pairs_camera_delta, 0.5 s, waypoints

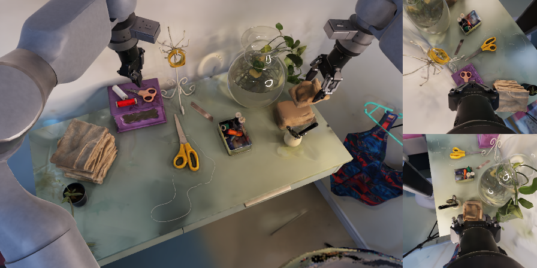R 317 -122 912, -25 53 81, -16 -85 51, 66. L -172 -135 866, 2 45 89, -28 86 -42, 0. Camera 846, 0 -53 -85

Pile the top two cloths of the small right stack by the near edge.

R: position x=-6 y=-6 z=-18 rotation rx=+0.1 ry=-0.2 rz=-0.1 grip=-7 | L: position x=+0 y=+0 z=+0
